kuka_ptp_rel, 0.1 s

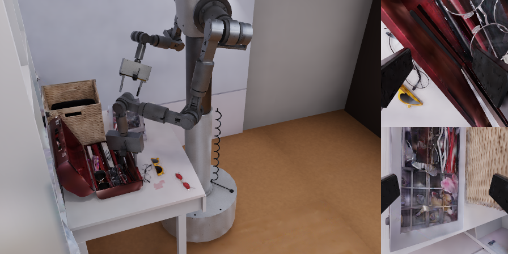R joints 101 -73 -107 -110 31 84 -66, 352 -201 207, 40 35 -85, 91 -5 41, 94. L joints -102 -91 125 -85 -7 98 -97, 438 288 92, -5 0 -100, 88 -47 -4, 62. Torso joints 428. Base. Camera 554 1778 1303, -23 -79 -56, -96 27 0

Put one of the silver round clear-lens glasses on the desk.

L: PTP_REL {A1 -2.36, A2 -0.83, A3 0.46, A4 3.38, A5 -0.11, A6 -1.74, A7 2.73}
L: GRIP(61.7)
SET_base({forward 0.0, left 0.0, turn_left -0.05})
